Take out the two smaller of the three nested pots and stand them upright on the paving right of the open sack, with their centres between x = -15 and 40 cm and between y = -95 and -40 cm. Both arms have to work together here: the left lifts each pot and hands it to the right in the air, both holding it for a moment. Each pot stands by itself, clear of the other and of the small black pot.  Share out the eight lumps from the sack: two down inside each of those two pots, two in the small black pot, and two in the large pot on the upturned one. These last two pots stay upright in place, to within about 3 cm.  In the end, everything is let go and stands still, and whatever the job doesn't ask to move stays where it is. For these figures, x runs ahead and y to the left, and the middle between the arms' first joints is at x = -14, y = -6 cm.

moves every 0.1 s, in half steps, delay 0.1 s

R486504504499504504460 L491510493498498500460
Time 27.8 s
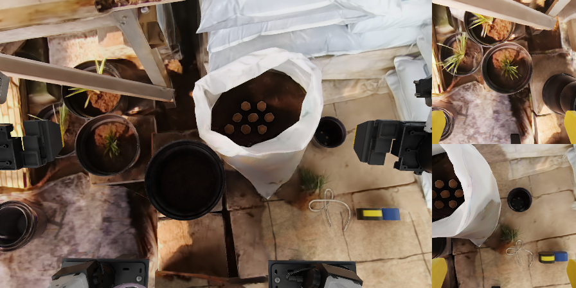C578 R568607278502588548600499498094 L420609278501590544600500500094

R475508509495506509460 L482518488496496501460
R446522519488518518470 L460540473490488499460
R421534529481528525488 L442552461490484497460
R398544536474544530494 L422574448487482496472
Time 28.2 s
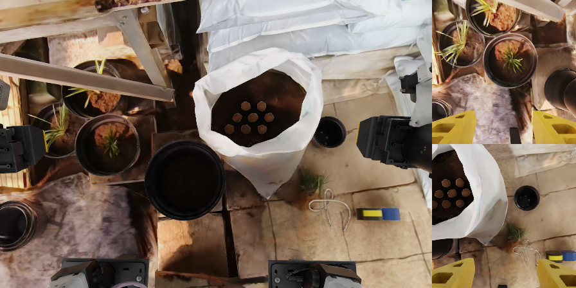C578 R560610280497591542600505496043 L414617274499593536600498508025

R389550543470560530500 L413584441487482494491
R383550548468572530500 L413592439487482492500
R383552548467578529500 L416594445489484489500
R381556546465580527500 L416594447489484489500
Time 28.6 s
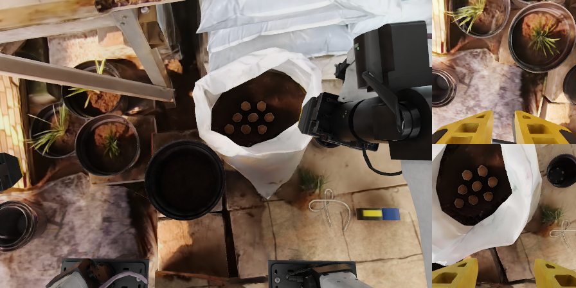C578 R542621286493597525596513475043 L399632264497596526597496524016

R377562545465578527500 L415600451488484487500
R374572541465576523500 L413606451486484488500
R374578539464572521500 L411606451486484488500
R397576530470562514500 L407604450486482488500
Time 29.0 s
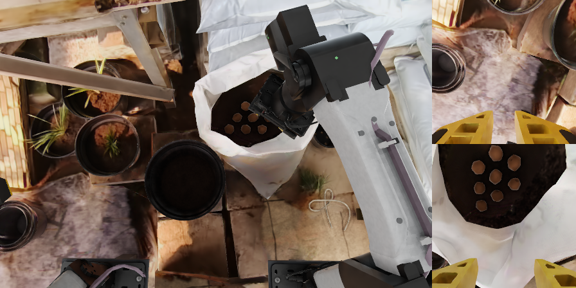C578 R522635293491599506581511442043 L383650255500599517592493539016

R422574518475552509500 L402606448485482490500
R455550514490538503500 L400608445483480492500
R478532515500526500500 L398608443481480494500
R494516513506516499500 L402604444481480496500
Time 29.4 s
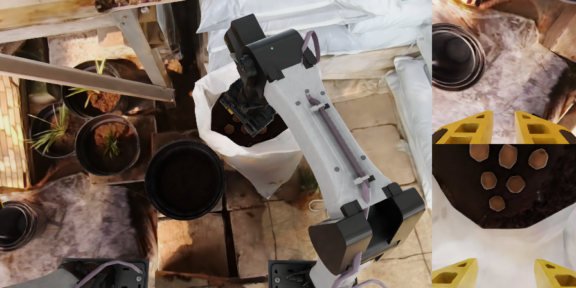C578 R510648297487599498564507424043 L366672245506600507583491555016

R500510514508510497500 L403594450484484500500
R502502512506506497500 L420582462487490506500
R503498506504504497500 L439576468489494506500
R501498504 L451558482495498509500
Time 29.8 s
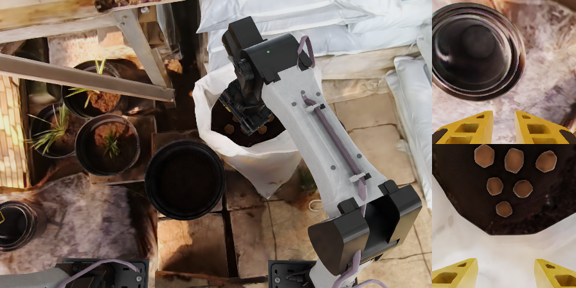C578 R510649298487599500562508422043 L355689237508600499578494562016

R501496504 L451542492500500514500
R501496504 L461518497502502512500
R501498504 L481508496501504506500
R501496504 L489504495
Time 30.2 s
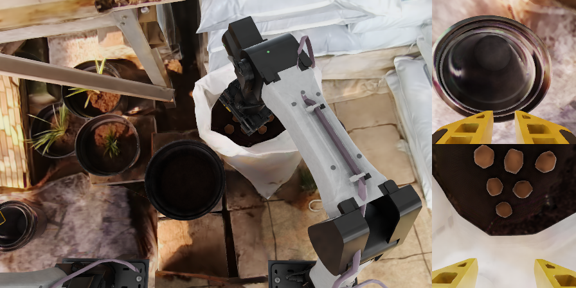C578 R510649298488599500562508422043 L350694237503600500578498563016

R500496502 L490502497
L491502495
L491502495
R498496502 L492502497
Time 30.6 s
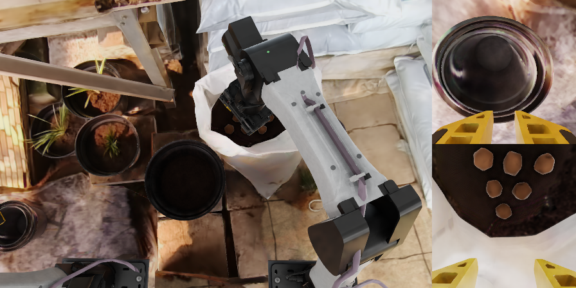C578 R510650298489599500561507421043 L350694236503600500578498562016

L494502499
L494500501
L494498501
L496498503
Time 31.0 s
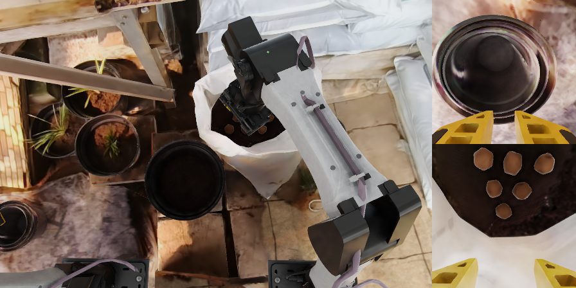C578 R510650298489599500561507421043 L350695236503600500579498562016

L496498503
L496498503
L496498503
L496498503
L496498503
L496498503
hold
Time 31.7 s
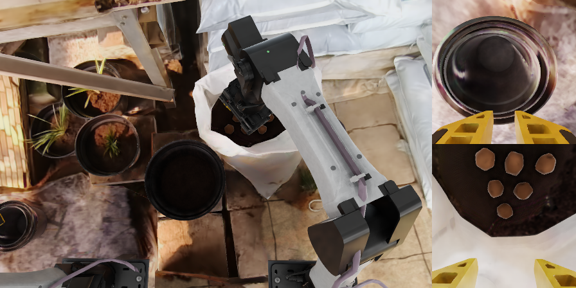C578 R510649299488599501561508421043 L349695236502600500579498562016

hold
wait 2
R498512498498496500500 L502510498498498498500
R497524496494494501500 L503518494
R496560484484490504500 L503544490497498496500
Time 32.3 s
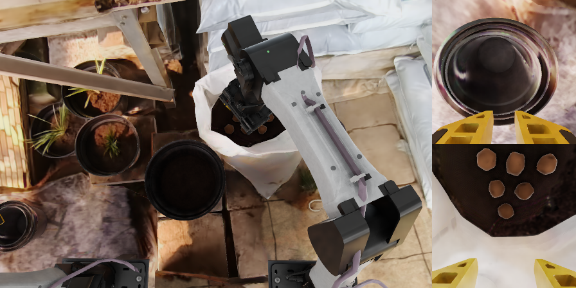C578 R510649299488599502561509421043 L349696236502600499579499562016

R494596473474488505500 L504562483497500494500
R492624467471490506500 L510578481495498493500
R488630471475492507500 L510580483495500495500
R489608481485494506500 L511578489
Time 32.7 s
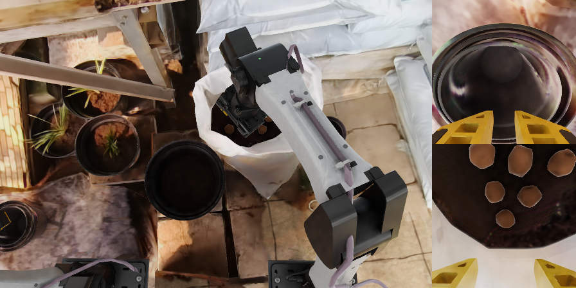C578 R507663299485599496564507423043 L346707235501600499578500563016

R492588489491496505500 L517578488497502494500
R497572490492496503500 L515562490499502496500
R500566488490498501500 L509546493500502498500
R502552486490498501500 L507526493500500500500
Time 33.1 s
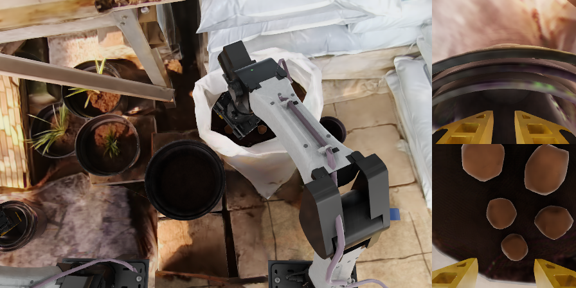C578 R505672301482598498564510424043 L345717235500600499578501562016

R502540488492498501500 L509514495
R504532485492498501495 L511506492
R506530481490498499495 L513506492
R507530479488498500500 L513506492
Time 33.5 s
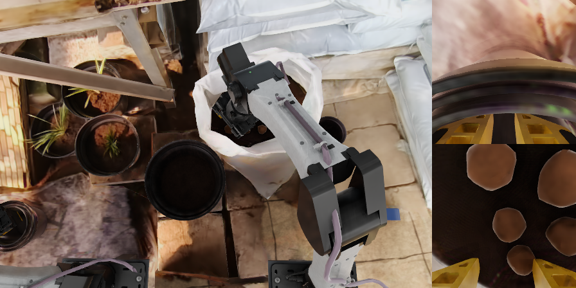C578 R505673302481598500564512424038 L344718236499600499578501562016

R507530479488498500500 L513506492
R507530479488498500500 L513506492
R507530479488498498500 L513506492
R506526481490498497494 L513506494
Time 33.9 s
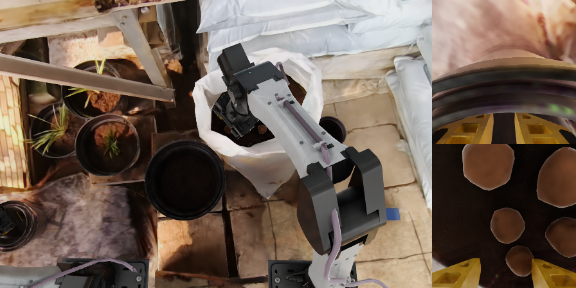C578 R505674302481598498564511424038 L344718235499600499578501563016

R504518485494498499494 L512504496
R503506492 L508502497
L504502499
hold
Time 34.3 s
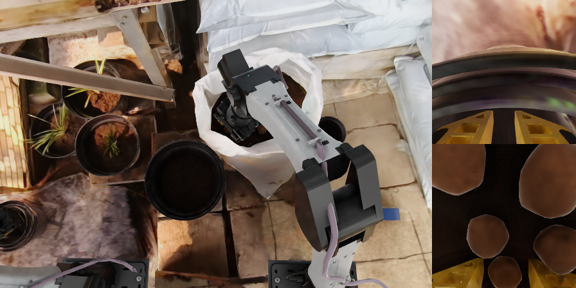C578 R505677299482598494565508424033 L346719235501600499578500563016

hold
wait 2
L500500500500502502530
L500500500500500502530
L500498500500500502514
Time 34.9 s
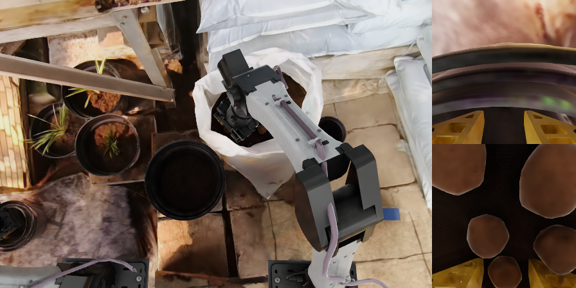C578 R505677299482598494565508425033 L346719235501600499578500562032

L500498500500500500512
L500498500500500500512
L498498500500500500512
L496488503500500502512
L492478503501500504512
L488456504503500506512
L485434506503500508512
L471394512504500514512
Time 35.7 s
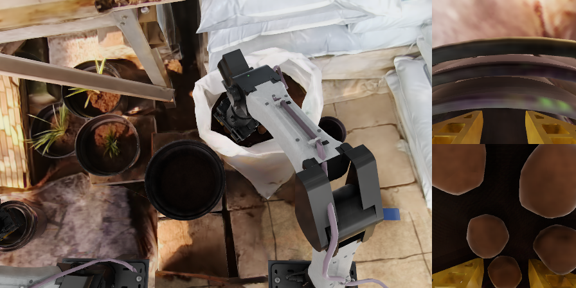C578 R505677299482598494565508425033 L347718234501600499578500562033

L458364516507500519512
L462358515507500519512
L468362514506500515512
L483392508503500506512
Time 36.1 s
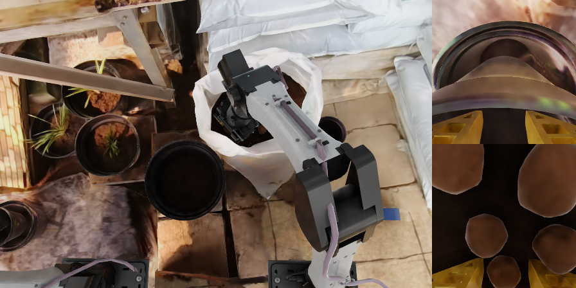C578 R505677299482598494565508425033 L347702234500600499578501562033

L493414505500500502512
L487442508503500504512
L477456511503500510512
L469462512504500514512
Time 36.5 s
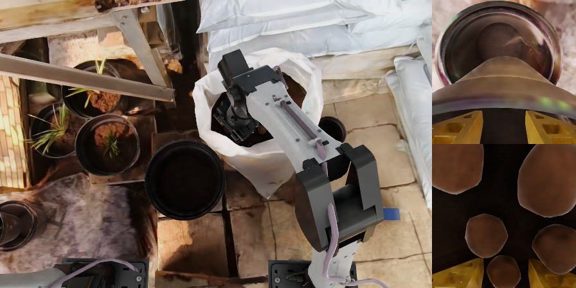C578 R505677299482598494565508425033 L350694233505600497578498562033

L471464512504500514512
L471464512506500513512
L473464512506500511512
L475468511503500510512
L483480508503500508512
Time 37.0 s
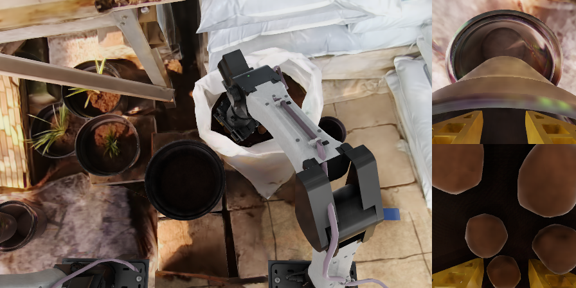C578 R505677299482598494565508425033 L346690234500600499578501562033

L495492505500500502512
L502500502500500500512
L502502500500500500512
L502502500500500500512
L504502499500500498512
L504502499500500498512
R498500502500500500478 L516500500500502498512
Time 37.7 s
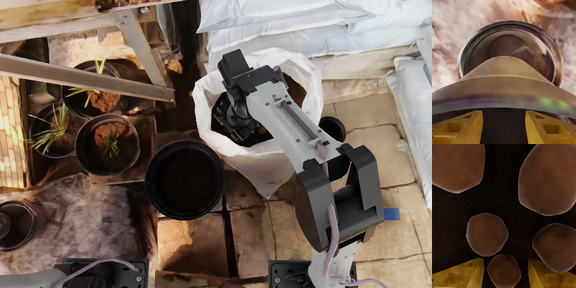C578 R505677299482598494565508425033 L346689235499600499578501562033

R498498502500500500478 L531500502500502498512
R497484506502500502490 L575500504499506494512
R497472510504500501495 L612504507497508492512
R492434519511500505495 L643506513497512494512
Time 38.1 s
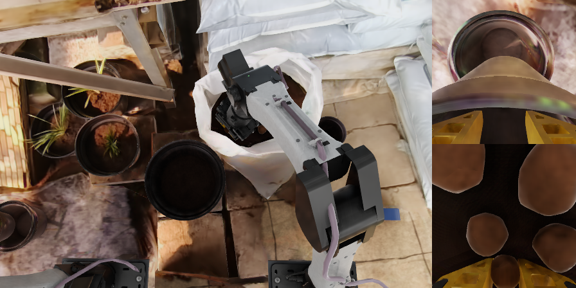C578 R506677299482598494565507424017 L355688235501600498580500560033

R488398532515500508495 L658504517499512496512
R487354538521500509505 L655512514499510494512
R491330540521500509500 L641522512499508494512
R521336521515506506500 L617556497494502489512
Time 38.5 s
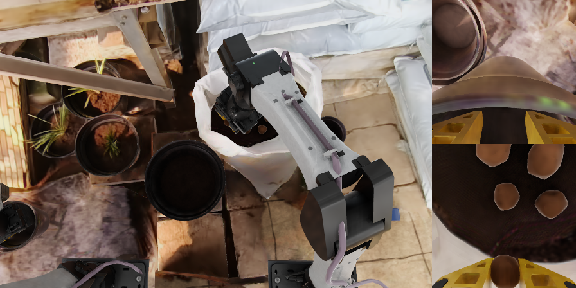C578 R505661301480598498565511425017 L376687238501600498586500552033

R551352507508512503500 L605584482490498483512
R601380483504522497500 L579620473487494480512
R629396469504528497500 L565648469485494476512
R643402469514530498500 L541640476490494483511
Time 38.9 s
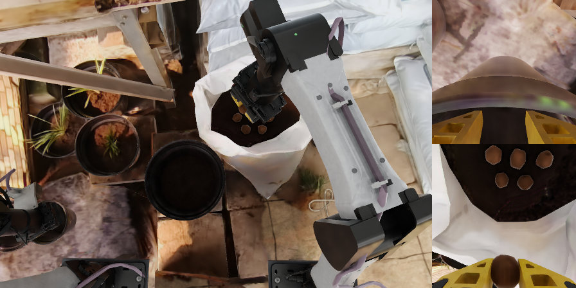C578 R518635298480598501557513419017 L388703238503600496586499550033

R644408477522532497500 L528618486495496491511
R646428491521534493500 L514580498502498498511
R651446500519538489500 L510560501502500500511
R656480520508546487500 L516546496500500498511
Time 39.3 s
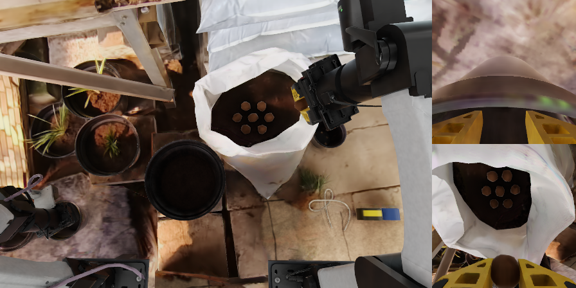C578 R539620295481597517540524412017 L386717239501600497586500551033

R658502534502552486500 L523542489497500494511
R652536549490556485500 L523532489497498492511
R647570561480560486500 L519524491499498494511
R622620556464552491500 L517518492499498494511
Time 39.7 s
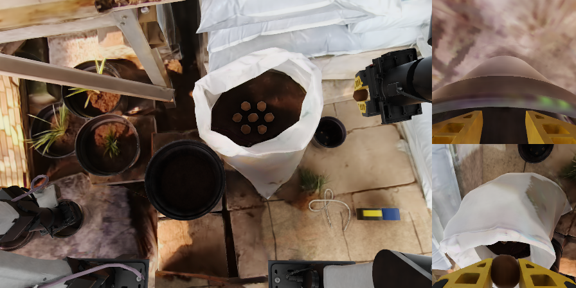C578 R567619300494597523512524404017 L385721240499600499586501551033

R603644545457546494500 L519516491497498494511
R564660512453530496500 L523516489497498492511
R536668481451518498500 L522516487497498492511
R515678464460510499500 L522512487497498492511
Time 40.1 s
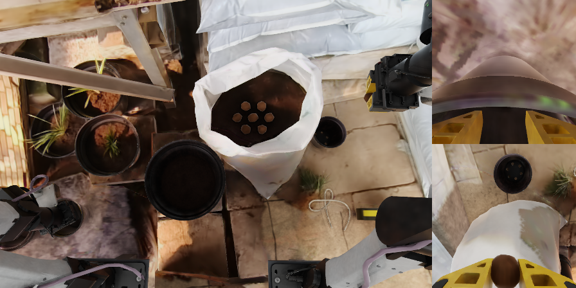C578 R578639304497600504497504400017 L385721241498600500586502551033

R507686465468508500500 L524508487497498494511
R509690475478506499500 L521498489499500494494
R510688483484506500500 L521490489499500496494
R511672492490504497500 L517480494
